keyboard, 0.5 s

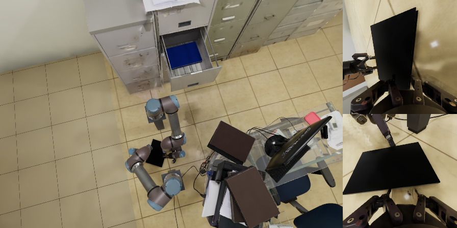R -306 2279 43, 44 90 -6, -40 14 -91, 68. L -92 2274 -3, -72 68 -12, 69 70 -21, 50. Camera 2306, 0 97 24, 100 0 0

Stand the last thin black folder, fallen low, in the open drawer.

R> d5 r4 s1 i5 q3 l7 x1 L> r1 x1
